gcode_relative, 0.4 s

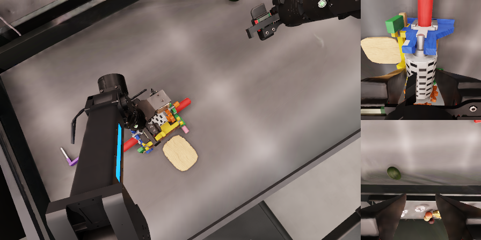R 445 -300 328, 48 -7 -87, 10 99 -2, 46. L 452 26 91, -12 -27 -96, 99 2 -13, 46. Camera 298 22 767, 16 -11 -98, -58 -81 -1

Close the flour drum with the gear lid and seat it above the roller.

T1 G91 G1 X0.0 Y0.0 Z0.0 A0.0 B0.0 C0.0 S46.2
T2 G91 G1 X0.0 Y0.1 Z-0.8 A0.0 B0.0 C0.0 S0.0
